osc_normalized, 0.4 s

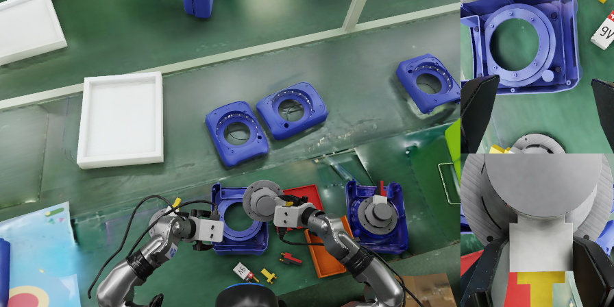R 333 -119 192, 53 53 -66, 83 -15 54, 38. L 272 70 191, 10 -55 -83, -96 16 -23, 66. Camera 47 34 1167, 42 -2 -91, -6 -100 0

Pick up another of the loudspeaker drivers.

[-0.038, 0.211, -0.120, 0.127, 0.096, 0.160, 1.00, 0.000, 0.000, 0.000, 0.004, -0.002, -0.002, -0.62]
